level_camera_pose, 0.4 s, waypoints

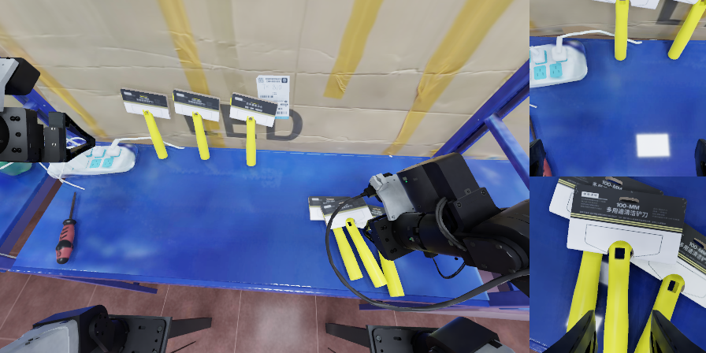R 219 443 145, -13 93 34, 93 0 36, 36. L -339 273 238, 4 81 58, 100 -1 -6, 96. Camera 550, -1 85 52, 100 1 0
R555611286487593534593500536036 L415568309504581558600499494096

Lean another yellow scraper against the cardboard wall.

R555611286487593534593500536035 L414568308503582556600499496096
